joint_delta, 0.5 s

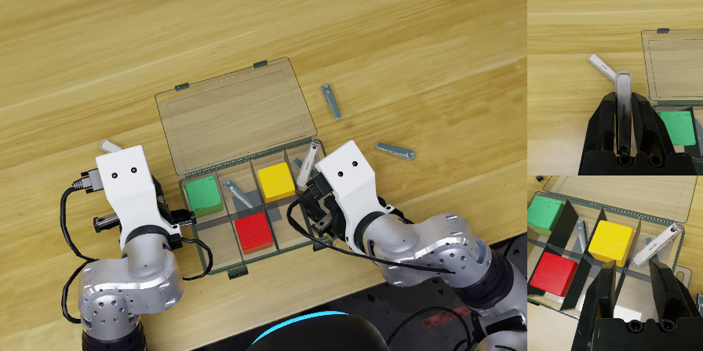R joints -31 -38 6 -36 98 67 -58, 290 -84 74, 70 31 -64, 35 -93 -7, 28. L joints -48 19 4 -21 -101 78 90, 347 117 105, 77 0 -63, -1 -100 -1, 14. Camera 85 38 918, 27 -8 -96, -27 -96 0

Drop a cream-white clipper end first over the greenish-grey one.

R667454362437455476618507 L417503356507463441459486
